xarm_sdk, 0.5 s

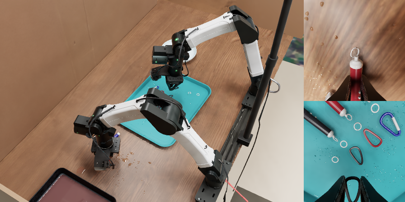R 331 -52 82, 7 4 -100, 57 -82 1, 19. L 401 346 14, -2 0 -100, 90 45 -2, 12. Camera -74 849 1120, 32 -57 -76, -87 -49 0
right.set_servo_cartesian([331.1, -51.7, 81.8, 179.6, -4.3, 35.0])
right.set_gripper_position(175)
left.set_servo_cartesian([400.7, 346.3, 13.7, -179.0, -0.2, 116.4])
left.set_gripper_position(107)

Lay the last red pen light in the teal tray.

right.set_servo_cartesian([318.7, -42.4, 39.0, 179.2, -0.5, 52.4])
right.set_gripper_position(113)
left.set_gripper_position(57)
